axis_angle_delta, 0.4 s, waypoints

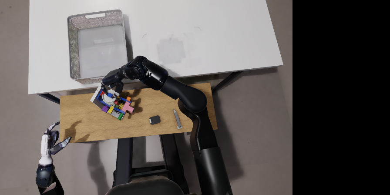R 437 98 191, -74 43 -52, 59 79 -18, 19, tips -54 91 159, -59 132 171, -48 91 112, -66 101 104, -85 106 97. L 322 307 183, 40 -91 8, 85 40 34, 66, tips -5 81 164, -6 165 170, 13 109 112, 26 107 111, 47 108 113. Camera 208 -24 1061, 22 -3 -97, -16 -99 -1

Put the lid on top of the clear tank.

right position: -0.1 0.3 -1.0; rotation: 0.38 0.84 0.38 1.2; gripper: 0.0; thumb: 0.0 0.0 0.0; index: 0.0 0.0 0.0; middle: 0.0 0.0 0.0
left gripper: 7.2; thumb: 0.0 0.1 0.0; index: 0.0 0.0 0.0; middle: 0.0 0.0 0.0
